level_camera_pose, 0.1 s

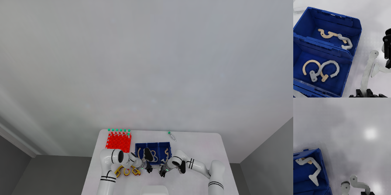R 82 1230 377, -27 96 4, -16 0 -99, 7. L 9 1241 415, 39 91 15, 39 -1 -92, 12. Camera 1317, -1 73 68, 100 2 0
R521807344473596504484500401007 L502810354539591515539499408012

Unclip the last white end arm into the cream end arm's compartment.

R522804351472596510470501405000 L497808355535591521555498416000
